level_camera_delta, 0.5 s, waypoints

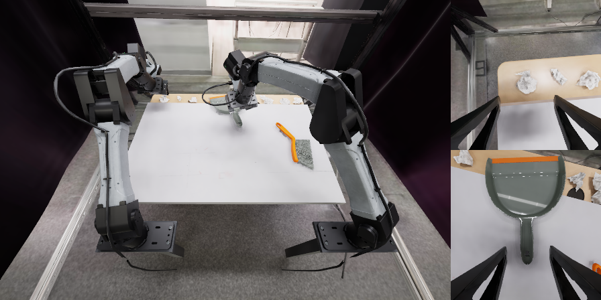R 58 471 548, -10 93 36, 96 -1 27, 66. L -318 504 700, 4 86 52, 100 -1 -7, 84. Camera 553, 1 81 58, 100 -1 0

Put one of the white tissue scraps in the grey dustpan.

R496528507500500500499 L508555519500492500499
